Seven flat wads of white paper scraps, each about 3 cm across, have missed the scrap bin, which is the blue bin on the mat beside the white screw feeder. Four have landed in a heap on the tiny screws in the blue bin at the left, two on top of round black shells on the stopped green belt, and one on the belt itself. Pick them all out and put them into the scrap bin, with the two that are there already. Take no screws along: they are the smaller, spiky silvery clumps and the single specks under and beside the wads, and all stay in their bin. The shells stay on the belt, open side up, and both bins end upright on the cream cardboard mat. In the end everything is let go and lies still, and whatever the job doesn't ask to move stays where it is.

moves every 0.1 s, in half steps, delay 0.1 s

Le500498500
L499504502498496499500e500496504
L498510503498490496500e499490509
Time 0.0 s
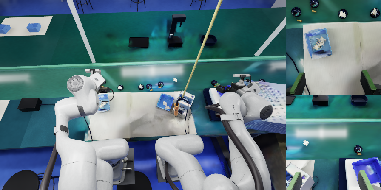C558 R629694394494555584600500507086e571653241 L432697381499589546600499503086e453651234

L496516507494482494500e500482516
L493524512491474492500e499474525
L490530517489466491500e499464537
L488536521487460490500e499456544
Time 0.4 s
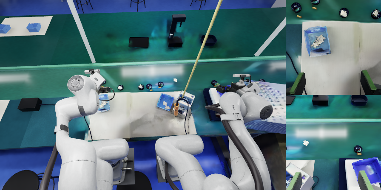C558 R629694394494555584600500507086e571653241 L432699381499590544599496511086e453650235

L486540524486454492500e500452551
L485542526486450492500e499448560
L485546528485446491500e498446566
L484548530485442491500e498444573
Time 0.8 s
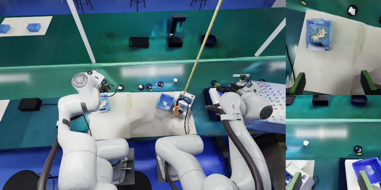C558 R629694394494555584600500507086e571653241 L431706382496593537594491532086e453645240

L483550532485440491500e497442580
L482552534485436493500e496442584
L482554534485436493500e496444588
L485556533487434495500e496446593
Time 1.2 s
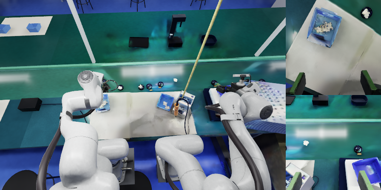C558 R629694394494555584600500507086e571653241 L429715384492596528580489559086e452639248

L485558533486434496500e496448596
L486560531488434497500e495452597
L487560529488434500500e494456599
L488562528490436501500e492460598
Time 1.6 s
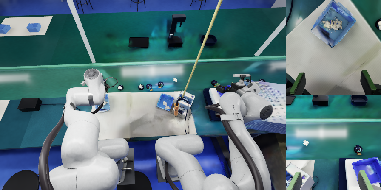C558 R629694394494555584600500507086e571653241 L428725386488598518556491583086e452632259

L491562527492438502500e493466596
L492560525492440502500e493470596
L493558524493442503500e494474592
L493554524494446506500e493478589
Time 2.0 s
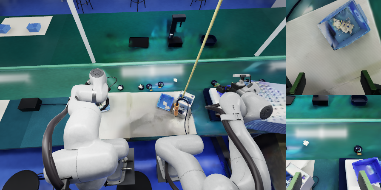C558 R629694394494555584600500507086e571653241 L427735387485598509527496596086e451628270

L492550521494450506500e493482585
L494546522496454507500e495486579
L495542520497460505500e495488571
L495536520499466506500e495492562
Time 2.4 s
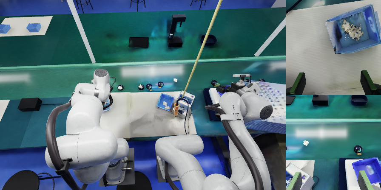C558 R629694394494555584600500507086e571653241 L427743388482598501503499600086e450626280

L494530517499472506500e496494554
L494520517499478506500e498496543
L495512516501484505500e499498532
L496504519501490505500e498498522
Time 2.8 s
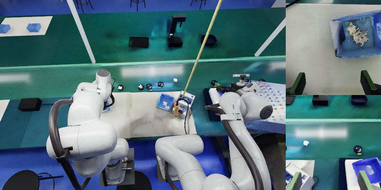C558 R629694394494555584600500507086e571653241 L427748388481598497489501599086e449625286

L495498516502494504500
L495496516
L495494516
L495494516
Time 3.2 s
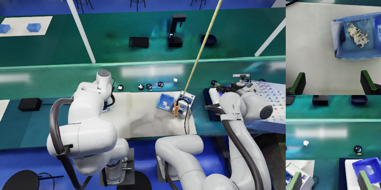C558 R629694394494555584600500507086e571653241 L427749388481598497486501599086e449625287

L497496512
L499498509
L500502504
hold
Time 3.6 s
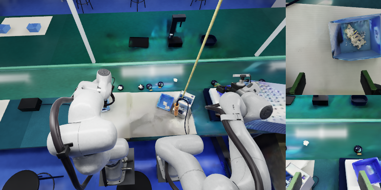C558 R629694394494555584600500507086e571653241 L426748390480598497486500599086e449625288

hold
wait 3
L498506508e497500512
L488526532e490498552
L471554560e481502601
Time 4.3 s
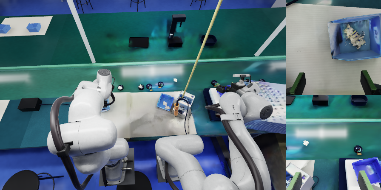C558 R629694394494555584600500507086e571653241 L426749390479598498486499599086e449625290

L456584581e471510646
L447600585e467518664
L452592569e470522643
L467564548e480518600
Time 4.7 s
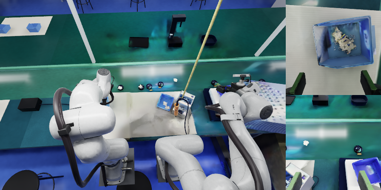C558 R629694394494555584600500507086e571653241 L422758400479598499486498599086e446625303

L479534527
L487508513
L490496505
L490492501
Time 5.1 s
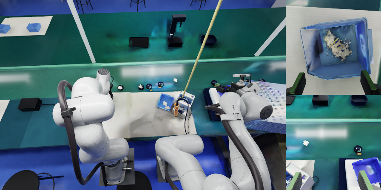C558 R629694394494555584600500507086e571653241 L420765405480598497486500599086e444627315

L492494498
L493494496
L493496496
L498496496
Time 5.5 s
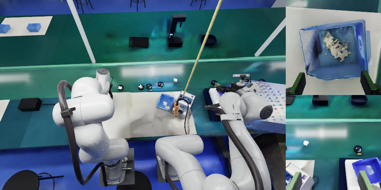C558 R629694394494555584600500507086e571653241 L419764405480598497486500599086e444627315

L499496497
L500496496
L500498496
L500500496
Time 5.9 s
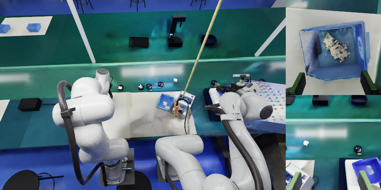C558 R629694394494555584600500507086e571653241 L419764405480598497485500599086e444627315

L501500494
L501502494
L501502494
L500500496
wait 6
L502502501502490501460
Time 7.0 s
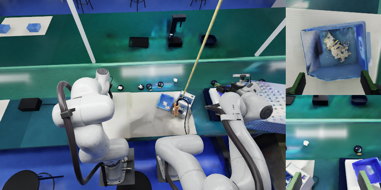C558 R629694394494555584600500507086e571653241 L419764405480598497485500599086e444627314

L502504501504480505460
L499508502508466507461
L498514503509458508471
L498524503509454508480
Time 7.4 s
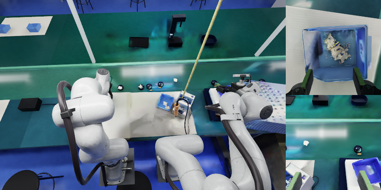C558 R629694394494555584600500507086e571653241 L418764404478597497476497597060e444627314

L495532504512452507489
L485554502512454507500
L476572502512456507500
L469586500510466503500
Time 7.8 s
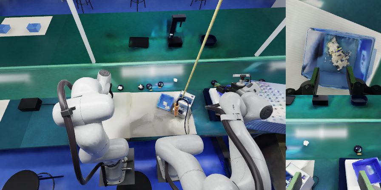C558 R629694394494555584600500507086e571653241 L416767403474596496456492589044e444628316

L468588499506476501500
L475570503505484499500
L478560505505490499500
L481550508505494499500
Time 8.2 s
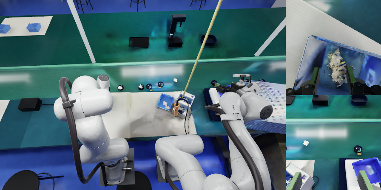C558 R629694394494555584600500507086e571653241 L411777400473596495446489584044e441630323

L487540511504496500500
L489538510
L491536511
L493530515
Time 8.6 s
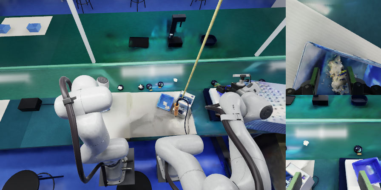C558 R629694394494555584600500507086e571653241 L409781399473596495446489583044e440632327

L495524516
L497518517
L499514518
L499514518
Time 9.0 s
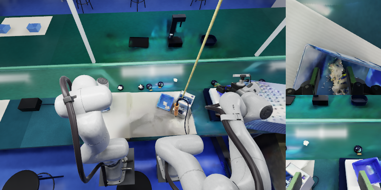C558 R629694394494555584600500507086e571653241 L408783399473596495446489583044e440633328

L498512515
L498510511
L496512507
L495512501
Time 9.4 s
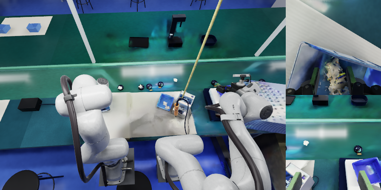C558 R629694394494555584600500507086e571653241 L408784401473596496445488582044e439634330

L492514498
L491514495
L493510496
L495506497
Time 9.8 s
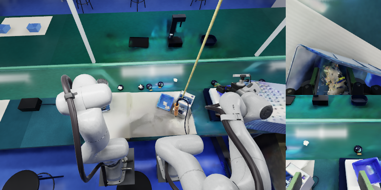C558 R629694394494555584600500507086e571653241 L407787401473596496444488582044e438635332

L497504498
hold
hold
hold
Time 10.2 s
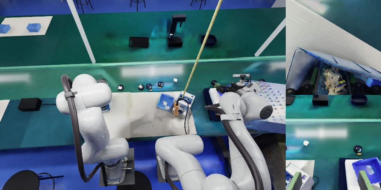C558 R629694394494555584600500507086e571653241 L406788401473596496444488582044e438635333

L501496498
L501496498
L501496498
L501496498
L501496498
L501496498
L501496498
L501496498
L501496498
L501496498
L499498497
L500498496
L500500496
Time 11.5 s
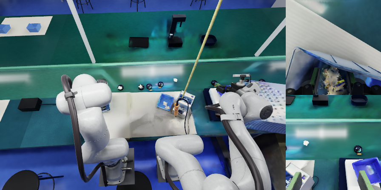C558 R629694394494555584600500507086e571653241 L406788401473596496444487582044e438635333

L500500496
L500500496
L500500496
L500500496
hold
L501500498500500500460
L500500500500500500460
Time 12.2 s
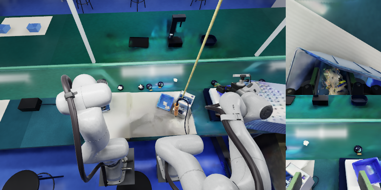C558 R629694394494555584600500507086e571653241 L406788400473596496444488582042e438635333

L500500500500500500460
L500500500500500500468
L500500500500500500470
L500500500500500500470
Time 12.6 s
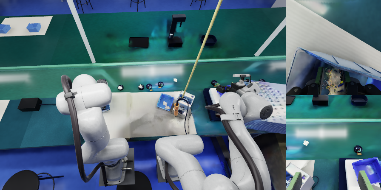C558 R629694394494555584600500507086e571653241 L406788400473596496444488582030e438635332

L500500500500500500470
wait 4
L518472501
L537446501
L546410504497512498490
L551384505493522496490
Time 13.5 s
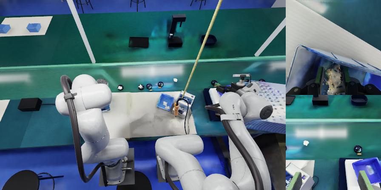C558 R629694394494555584600500507086e571653241 L408784401473596497445487583030e439634330

L543376502491534492490
L533378496489540491490
L524388491487544490490
L521398489486546489490
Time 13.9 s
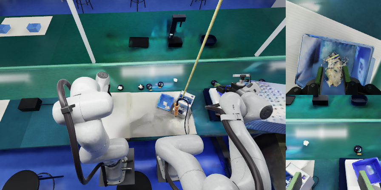C558 R629694394494555584600500507086e571653241 L413767403474596498458490590030e443628317

L520408491486548489490
L520414493487548487490
L518442497490534489490
L516466500492520490490
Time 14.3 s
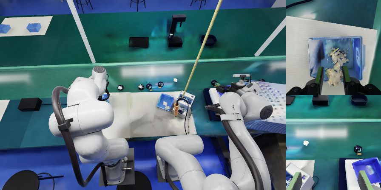C558 R629694394494555584600500507086e571653241 L413753402476597499480496598030e445625305

L514486504494510494490
L514500504494506494490
L513502505494504494490
L513502505494502494490
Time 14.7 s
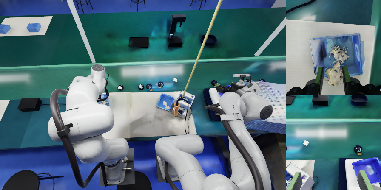C558 R629694394494555584600500507086e571653241 L414750401477597499485498599030e445625302

L509502508
L504502509
L499502509
L499504506
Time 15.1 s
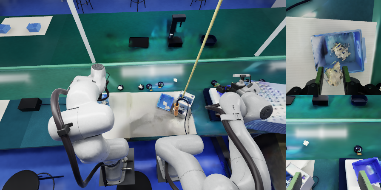C558 R629694394494555584600500507086e571653241 L415750402479598497486500599030e445625302

L498502503
hold
hold
hold
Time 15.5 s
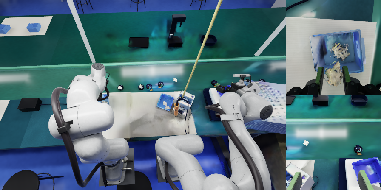C558 R629694394494555584600500507086e571653241 L415750403480598496486501599030e445625304

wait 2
L524500514502504501490e501500505
L588506555503514499490e510504534
L691516605504528498490e523514574
L816534638504542493490e546526618
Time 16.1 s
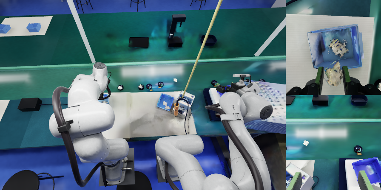C558 R629694394494555584600500507086e571653241 L421750406480598498490500600030e446625306

L764536612503530495490e538526604
L839554592502534489490e561540623
L723546557500520493490e546532591
L812556528498530487490e576546599
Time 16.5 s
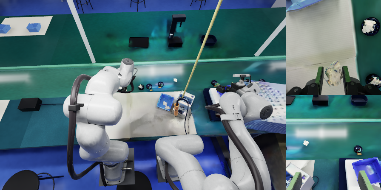C558 R629694394494555584600500507086e571653241 L468754420484599504512498599030e453628318

L720542515499518490490e556536571
L811552475498526485490e583550575
L722538477497516489490e560540555
L779546436495522485490e582550554
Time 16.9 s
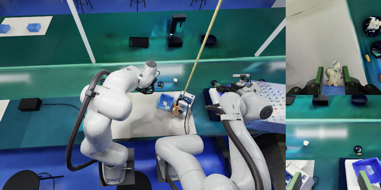C558 R629694394494555584600500507086e571653241 L510760419491599504527499596030e463634328

L780546411491520483490e586554547
L707536431494514487490e566544537
L651530446495508490490e551536528
L570518484497500493490e525522520
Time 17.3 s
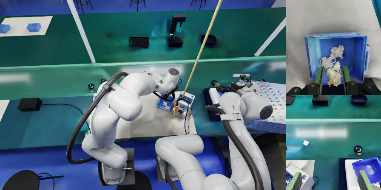C558 R629694394494555584600500507086e571653241 L548766404498600501540500592030e474640333

L525508508499496497490
L505500515501494498490
L501498514501494498490
L499498509
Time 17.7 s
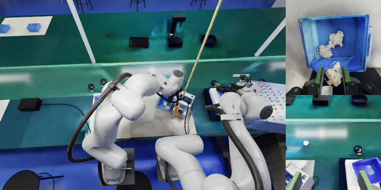C558 R629694394494555584600500507086e571653241 L554767403500600499541501591030e477642335

L499498509
L499500506
hold
hold
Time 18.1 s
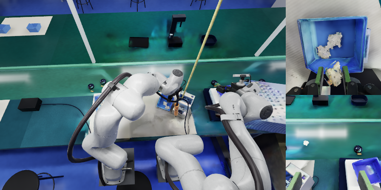C558 R629694394494555584600500507086e571653241 L554767404500600500540500592030e477642335

hold
hold
hold
hold
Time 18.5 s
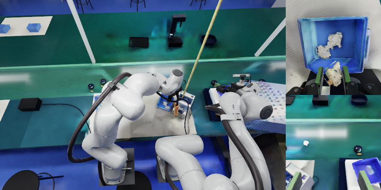C558 R629694394494555584600500507086e571653241 L554767404500600499539501592030e477642335

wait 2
L498512503
L496524507
L496548507
L497570510
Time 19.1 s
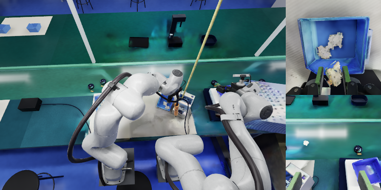C558 R629694394494555584600500507086e571653241 L554769404500600499539501592030e477643336

L497574510
L498572508
L498556508
L498540508
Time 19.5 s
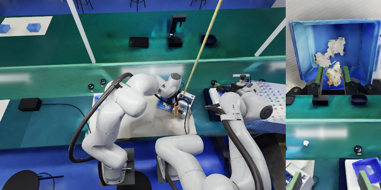C558 R629694394494555584600500507086e571653241 L553779404500600498539502592030e479647340

L499528509
L498520511506500501490
L498514511506500501514
L499508509506502501514
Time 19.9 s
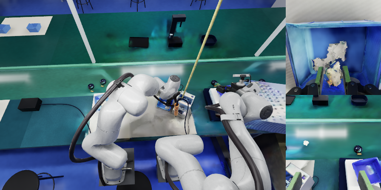C558 R629694394494555584600500507086e571653241 L553783404501600497538502592030e480649342

L499504509506502501514
L499502509506502501507
L500500507
L500502507
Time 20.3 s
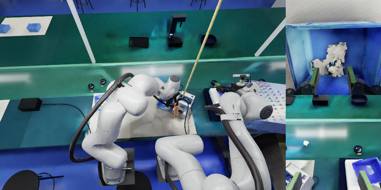C558 R629694394494555584600500507086e571653241 L553784404501600498538502592044e480649342

L500502504
hold
hold
hold
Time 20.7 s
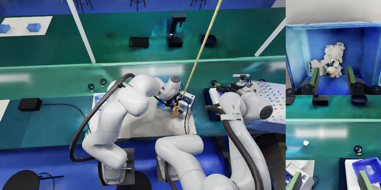C558 R629694394494555584600500507086e571653241 L554784405500600500539500592044e481649342

hold
L494470494
L490440489
L490400489
L488370486
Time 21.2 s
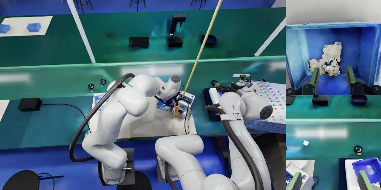C558 R629694394494555584600500507086e571653241 L554782406500600501539499592044e481648341

L486392480
L486428477493500500500
L485466475493500500500
L486492473491500499500
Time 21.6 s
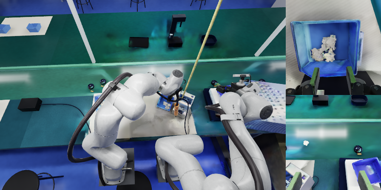C558 R629694394494555584600500507086e571653241 L554767407500600504538496592044e478643335

L488500474491502499500
L488498477491502499500
L491494483493502500500
L493490489
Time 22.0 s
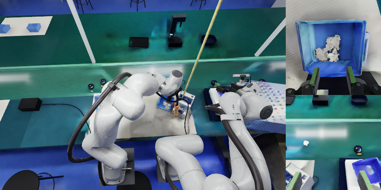C558 R629694394494555584600500507086e571653241 L553768405500600501538499593044e477642335

L496490495
L498492496
hold
hold
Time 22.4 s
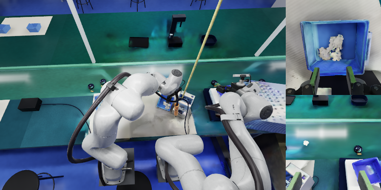C558 R629694394494555584600500507086e571653241 L552766404500600500538500592044e476641334

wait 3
L502502504
L502502504
L502502504
L502502504
L502502504
L502502504
L502502504
L502502504
L502502504
L502502504
L468502523502496501500e490498501
L372500573506486506500e462486501
L233498622508470514500e424470494
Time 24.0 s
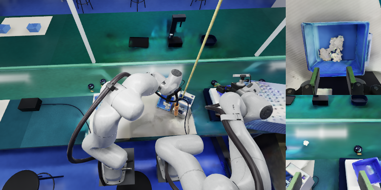C558 R629694394494555584600500507086e571653241 L550767405499600500537500593044e475641334

L257496602509474512500e431470491
L156486595510466518500e403456472
L263484542509478512500e432462466
L175478517509466517500e415452444
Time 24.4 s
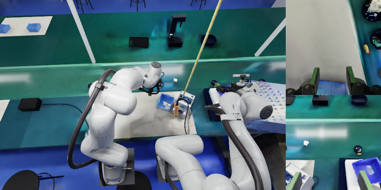C558 R629694394494555584600500507086e571653241 L509768424492600501521501598044e465639336

L272480496507476511500e440462448
L190480465507466516500e425456431
L284482459505478510500e447466440
L237484426504470512500e439464426
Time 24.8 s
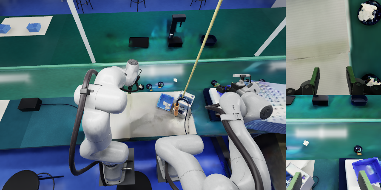C558 R629694394494555584600500507086e571653241 L465766427485599499503501600044e454634331

L245484403503470511500e445464420
L316486418502478508500e461472432
L371488427504486505500e475478441
L450490456505496503500e493484456
